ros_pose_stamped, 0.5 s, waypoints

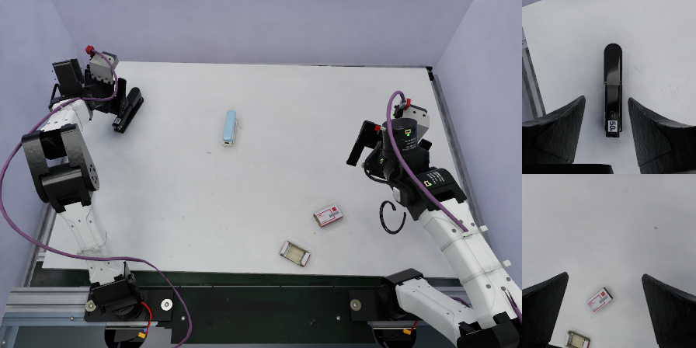R 286 -255 219, 81 -8 -58, -23 -95 -20, 94. L 561 418 91, 80 -23 -56, -31 -95 -6, 54. Camera -175 12 948, 49 -1 -87, 0 -100 1
right_pose: {position: {x: 0.2859, y: -0.2550, z: 0.2195}, orientation: {x: -0.876, y: 0.151, z: -0.456, w: 0.034}}
right_gripper: {position: 0.0944}
left_pose: {position: {x: 0.5613, y: 0.4182, z: 0.0906}, orientation: {x: 0.869, y: -0.155, z: 0.467, w: 0.048}}
left_gripper: {position: 0.0542}

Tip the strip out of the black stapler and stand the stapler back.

right_pose: {position: {x: 0.2860, y: -0.2550, z: 0.2196}, orientation: {x: -0.876, y: 0.151, z: -0.456, w: 0.034}}
left_pose: {position: {x: 0.5527, y: 0.4182, z: 0.0504}, orientation: {x: 0.874, y: -0.148, z: 0.458, w: 0.070}}
left_gripper: {position: 0.0546}
